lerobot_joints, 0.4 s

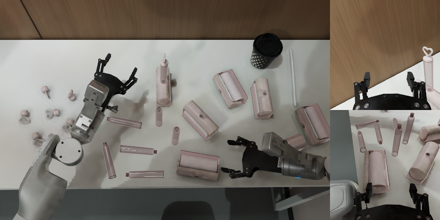R joints -2 56 -11 -99 29 7 60, 385 -182 70, 26 85 -46, 96 -27 3, 70. L joints -13 23 26 -93 -13 0 -2, 595 112 174, 91 -41 8, -38 -89 -24, 70. Camera 146 3 872, 42 -1 -91, 1 -100 2
{"right_j1.pos": -2.0, "right_j2.pos": 56.3, "right_j3.pos": -10.9, "right_j4.pos": -99.1, "right_j5.pos": 29.2, "right_j6.pos": 7.3, "right_j7.pos": 60.0, "right_grip.pos": 100, "left_j1.pos": -13.3, "left_j2.pos": 23.0, "left_j3.pos": 26.0, "left_j4.pos": -93.2, "left_j5.pos": -13.0, "left_j6.pos": 0.0, "left_j7.pos": -2.2, "left_grip.pos": 100}

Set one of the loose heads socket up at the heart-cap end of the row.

{"right_j1.pos": -0.1, "right_j2.pos": 58.7, "right_j3.pos": -14.0, "right_j4.pos": -98.6, "right_j5.pos": 29.0, "right_j6.pos": 6.6, "right_j7.pos": 62.2, "right_grip.pos": 100, "left_j1.pos": -13.3, "left_j2.pos": 23.0, "left_j3.pos": 26.0, "left_j4.pos": -93.2, "left_j5.pos": -13.0, "left_j6.pos": 0.0, "left_j7.pos": -2.2, "left_grip.pos": 100}
